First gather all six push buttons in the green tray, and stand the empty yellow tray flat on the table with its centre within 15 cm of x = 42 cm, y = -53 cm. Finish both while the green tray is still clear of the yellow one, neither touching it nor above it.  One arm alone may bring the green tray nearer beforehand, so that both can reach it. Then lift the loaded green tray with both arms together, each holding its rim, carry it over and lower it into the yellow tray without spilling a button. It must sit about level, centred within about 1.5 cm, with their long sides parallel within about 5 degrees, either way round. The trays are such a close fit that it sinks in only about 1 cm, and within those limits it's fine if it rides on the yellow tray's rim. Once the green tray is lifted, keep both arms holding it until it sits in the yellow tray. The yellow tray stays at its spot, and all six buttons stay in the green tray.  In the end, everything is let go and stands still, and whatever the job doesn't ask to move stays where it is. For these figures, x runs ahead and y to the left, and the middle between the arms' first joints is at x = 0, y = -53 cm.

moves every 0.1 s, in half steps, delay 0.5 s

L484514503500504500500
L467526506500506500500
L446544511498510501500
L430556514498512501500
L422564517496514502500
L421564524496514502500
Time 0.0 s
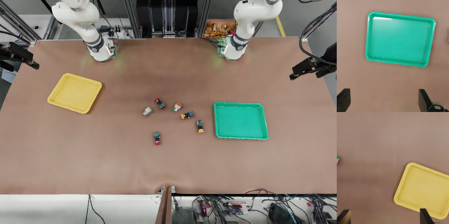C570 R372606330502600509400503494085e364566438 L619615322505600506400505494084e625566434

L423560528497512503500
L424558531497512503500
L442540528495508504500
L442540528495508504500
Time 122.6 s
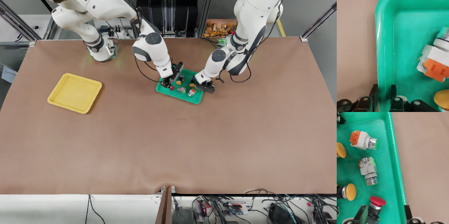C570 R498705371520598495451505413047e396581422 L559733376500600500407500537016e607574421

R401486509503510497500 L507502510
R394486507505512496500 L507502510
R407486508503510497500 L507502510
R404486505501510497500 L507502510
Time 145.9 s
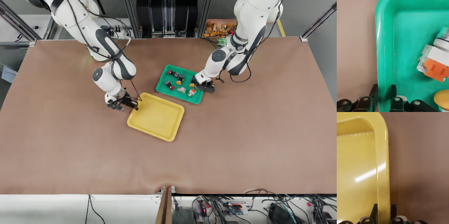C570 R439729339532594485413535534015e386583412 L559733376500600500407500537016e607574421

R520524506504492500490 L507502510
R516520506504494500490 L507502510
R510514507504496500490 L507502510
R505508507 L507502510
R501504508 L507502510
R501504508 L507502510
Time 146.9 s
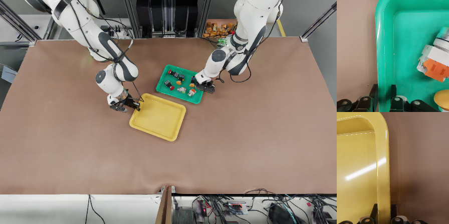C570 R442732339532594487412534533015e388585410 L559733376500600500407500537016e607574421

R500504509 L507502510
R500504509 L507502510
R500504509 L507502510
R500504509 L507502510
R500504509 L507502510
R500504509 L507502510
R500502509 L507502510
R499502507 L507502510
R500502504 L507502510
R500500504 L507502510
R500500504 L507502510
R500500504500498500532 L507502510
R500500504500498500532 L507502510
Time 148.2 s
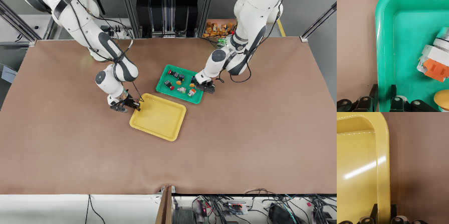C570 R442733339532594488412534533015e388585410 L559733376500600500407500537016e607574421

R500500504500500500532 L507502510
R497498499500500500521 L507502510
R496496495497502499508 L507502510
R492494492 L507502510
R492492492 L507502510
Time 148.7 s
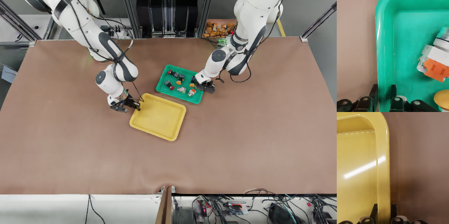C570 R442733340532594489412534532020e388585410 L559733376500600500407500537016e607574421

R493492490 L507502510
R493492490 L507502510
R493492490 L507502510
R493492490 L507502510
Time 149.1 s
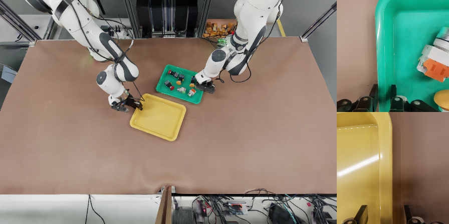C570 R443734341532594490411533532047e388585410 L559733376500600500407500537016e607574421

R493492490 L507502510
R486474493 L507502510
R481456495 L507502510
R471424504499502503500 L507502510
R462398512 L507502510
R455368531504502509500 L507502510
R456348548506502513500 L507502510
R480366574506502513500 L507502510
R506392593507502510500 L507502510
R521424602507502510500 L507502510
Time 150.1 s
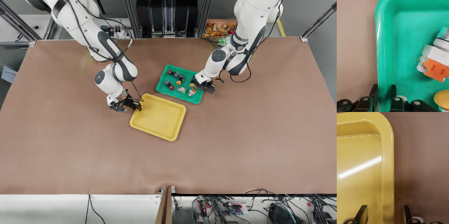C570 R441730338532594488411534532046e387583412 L559733376500600500407500537016e607574421

R534456601505502511500 L507502510
R540478596505502511500 L507502510
R547488591505502511500 L507502510
R532492567503502507500 L507502510
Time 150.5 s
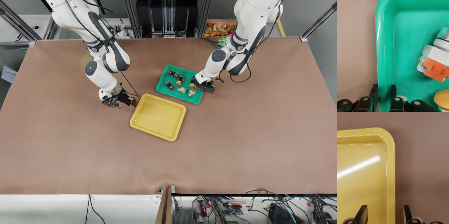C570 R437712341526596490410528532046e383574425 L559733376500600500407500537016e607574421

R534490566503502507500 L507502510
R537488569503502507500 L507502510
R546486580504504509500 L507502510
R535484565503502507500 L507502510
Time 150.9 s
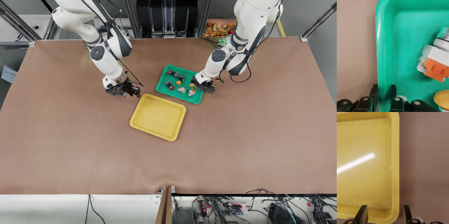C570 R444706354521597492408523533046e381569435 L559733376500600500407500537016e607574421

R537482569503502507500 L507502510
R539482568503502507500 L507502510
R547482576504502509500 L507502510
R537482560503502507500 L507502510
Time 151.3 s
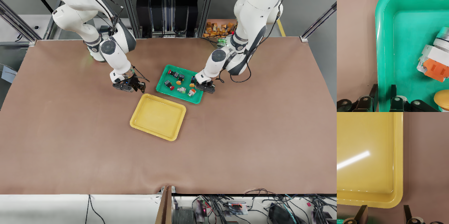C570 R451707362517598494408519534046e382569437 L559733376500600500407500537016e607574421

R543482562501502508500 L507502510
R545482561502502510500 L507502510
R553484571502502510500 L507502510
R541484554501502508500 L507502510
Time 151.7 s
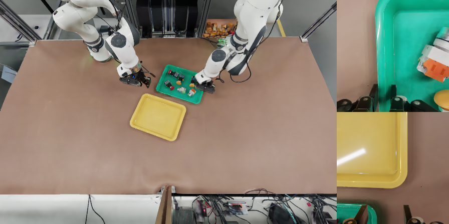C570 R458707372514599495407515534046e384569439 L559733376500600500407500537016e607574421

R545488557501502508500 L507502510
R547492558502502510500 L507502510
R555494565503502512500 L507502510
R546496550502502510500 L507502510
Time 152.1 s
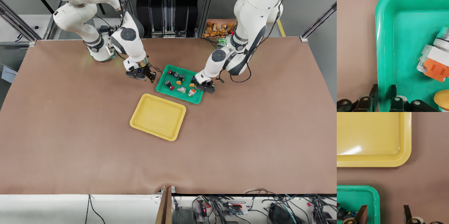C570 R465706381510599497407511535046e385569441 L559733376500600500407500537016e607574421

R550508548501502508500 L507502510
R545518543501502508500 L507502510
R545524543502502510500 L507502510
R543524542504502509500 L507502510
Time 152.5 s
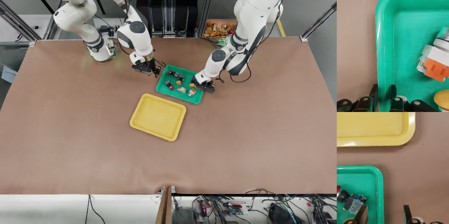C570 R472705392506600498407506535046e387569442 L559733376500600500407500537016e607574421

R535518530503502507500 L507502510
R525520517 L507502510
R515522509 L507502510
R510522507 L507502510
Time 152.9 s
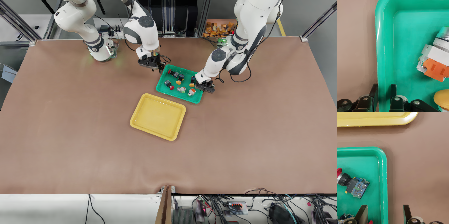C570 R478705398503600499406504535046e390570443 L559733376500600500407500537016e607574421

R510522507 L507502510
R513520505 L507502510
R515520504 L507502510
R517520503 L507502510
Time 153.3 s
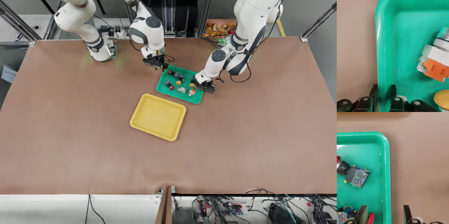C570 R482709403501600501406501535046e394572441 L559733376500600500407500537016e607574421

R515518504 L507502510
R515512504 L507502510
R514506502 L507502510
R513502501 L507502510
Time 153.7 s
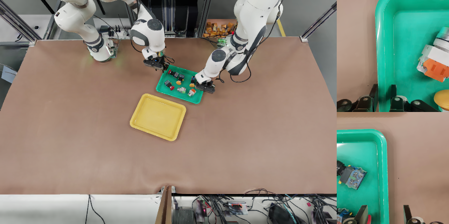C570 R482712404499600502407499536046e396573440 L559733376500600500407500537016e607574421

R513500501 L507502510
R512502501 L507502510
R507502501 L507502510
L507502510
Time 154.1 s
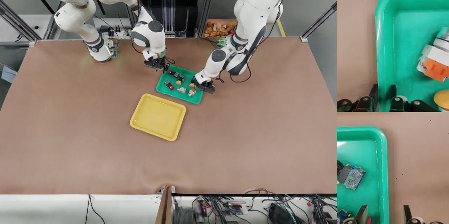C570 R482714404499600502407499536046e398574439 L559733376500600500407500537016e607574421

L507502510
L507502510
L507502510
R499516498 L507502510
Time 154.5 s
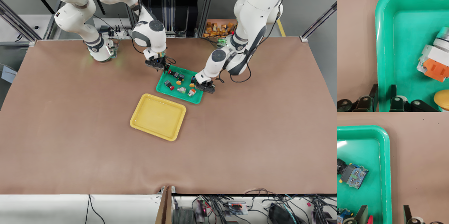C570 R484714404500600501407499536046e398574439 L559733376500600500407500537016e607574421

R500530496 L507502510
R498544496 L507502510
R498554496 L507502510
R498558496 L507502510
R498558496 L507502510
R500540496 L507502510
R500534496 L507502510
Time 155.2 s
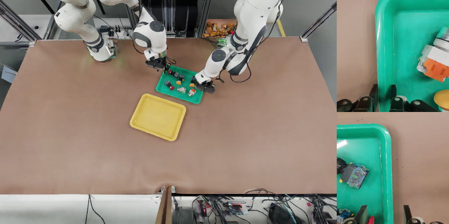C570 R484716405500600501407500536046e399575438 L559733376500600500407500537016e607574421

R502528495 L507502510
R500526496 L507502510
R500522496 L507502510
R498520496 L507502510
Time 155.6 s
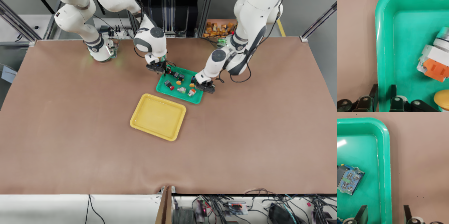C570 R484725405500600501407500536046e403578435 L559733376500600500407500537016e607574421

R498518496 L507502510
R498518496 L507502510
R498518496 L507502510
R498518496 L507502510
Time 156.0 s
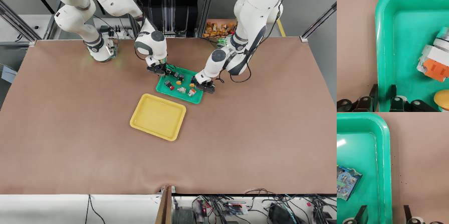C570 R484729405500600501407500536046e406581434 L559733376500600500407500537016e607574421

R498512495 L507502510
R498508495 L507502510
R498502495 L507502510
R498500495 L507502510
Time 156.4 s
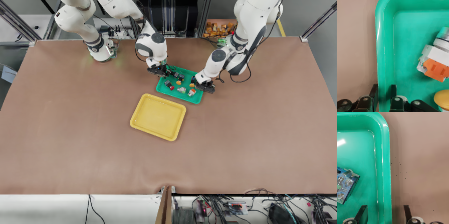C570 R484732405500600501407500536046e408582433 L559733376500600500407500537016e607574421

R498498496 L507502510
R498498496 L507502510
R498498496 L507502510
R497500497 L507502510
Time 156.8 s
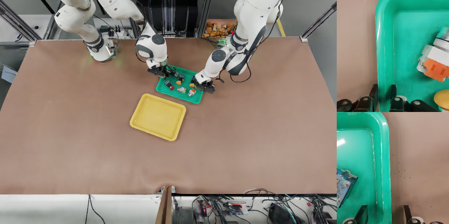C570 R484734405500600501407499536046e409583432 L559733376500600500407500537016e607574421

R496500495 L507502510
R497500497 L507502510
R497500497 L507502510
R497500497 L507502510
R497500497 L507502510
R497500497 L507502510
L507502510
L507502510
L507502510
R498498501500498500460 L507502510
R498498501500498500460 L507502510
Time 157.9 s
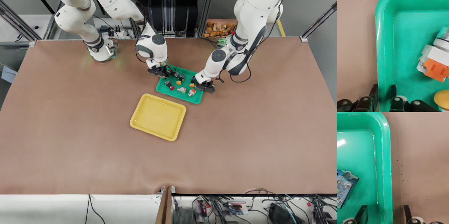C570 R484734404500600501407500536046e409584432 L559733376500600500407500537016e607574421

R498498501500498500460 L507502510
R498498501500500500472 L507502510
R496500502500500500483 L507502510
R496500502500500500483 L507502510
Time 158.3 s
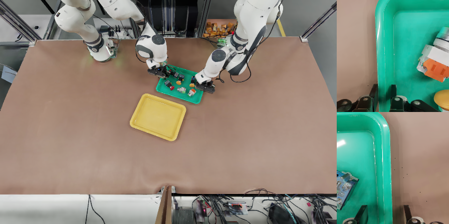C570 R484734404500600501407500536045e409584432 L559733376500600500407500537016e607574421

R496500502500500500483 L507502510
L507502510
L507502510
L507502510
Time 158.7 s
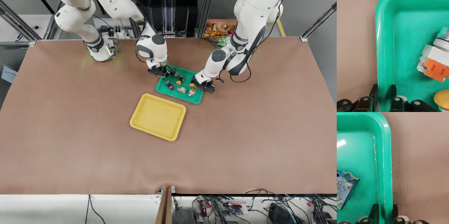C570 R484734404500600501407500536018e409583432 L559733376500600500407500537016e607574421

L507502510
L507502510
L507502510
L507502510
L507502510
L507502510
L507502510
L507502510
L507502510
R498486501 L504488505
R500472500 L503472501499498498490
R500446500 L503446501
R500420500 L503420501
R495388493 L498390495
R491366489 L493366488
R477376467 L478376466
R464396448 L466396447
R466428452 L466430452
R457456442506500499490 L458460440505500502490
R453474438506500499490 L452480431508500503490
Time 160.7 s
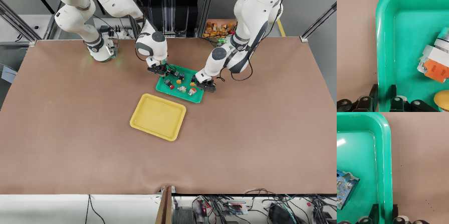C570 R484728403499600499407499536018e406581434 L559727375501600500407501536016e608571426

R457482447508500499490 L455490439508500503490
R451484439508502499490 L448494427508500503490
R448484431508502499490 L447494419507502501490
R458482440506502499490 L454490426
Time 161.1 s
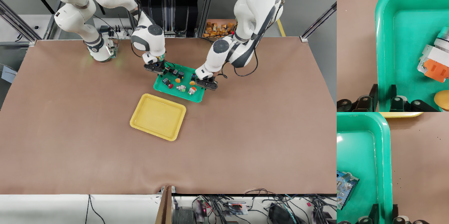C570 R481716396500600497406501535018e399575437 L556714369501600497407502536016e611568433

R456482434506504499490 L453488418
R455482428505504498490 L451488414
R464482437507502497490 L461486426
R460484430507502497490 L457488418
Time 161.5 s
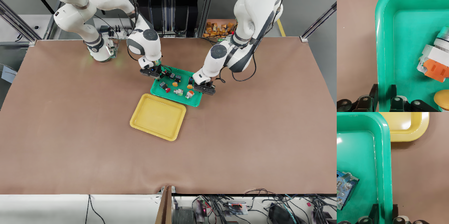C570 R475715387499600497406500534018e397575435 L550714361500600498406501534016e609570428

R460484424507502497490 L458488414
R469486435507502497490 L466488423
R467488429507500497490 L464490418
R464490424508500499490 L462492414
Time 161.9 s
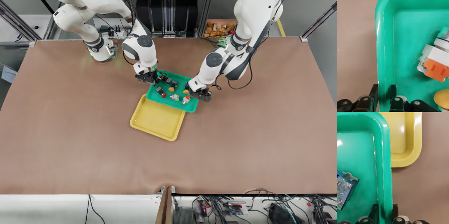C570 R469715378499600497406500535018e395575432 L544714351499600499406500535016e606574420

R471490434508500499490 L469490424
R468490427508500499490 L465490417
R466492423507500497490 L463490411
R473490433507500497490 L470490422
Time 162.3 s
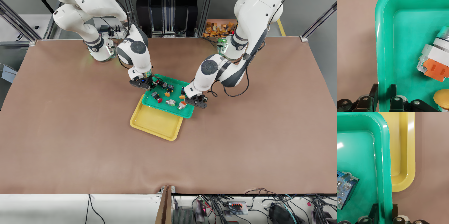C570 R462715368499600497406500535018e393575430 L537714341499600499406499535016e604579413

R468490429507502497490 L465490417
R469490430507502497490 L466490419
R474490435507502497490 L470488422
R477494438509502496490 L475492428
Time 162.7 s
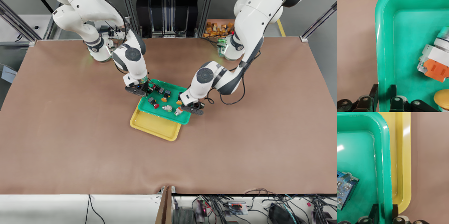C570 R457715359499600497406500535018e392576427 L532715332499600499406499535016e600585407

R481496447509500496490 L480494435
R487498455509500496490 L484496444
R492498462507500497490 L489494450
R495496469507500497490 L492492458
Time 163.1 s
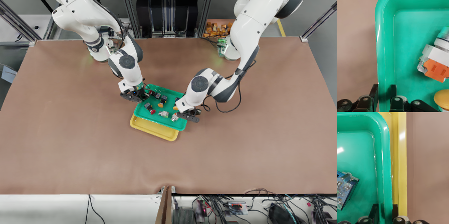C570 R451715349498600497406500535018e391578423 L526715323499600499406500535016e597592402

R500496476507500497490 L497492464
R502498479507500495490 L500494470
R503500483507500495490 L501496473
R503502483507500495490 L502498475
